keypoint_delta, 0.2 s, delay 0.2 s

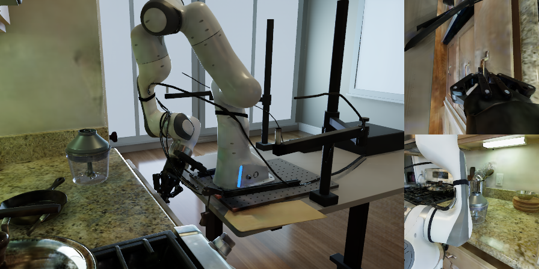R -148 522 1075, -32 71 -62, -71 -61 -34, 11. Camera 416, 0 25 97, 100 0 0

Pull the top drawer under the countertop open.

R505492504509504505519518509
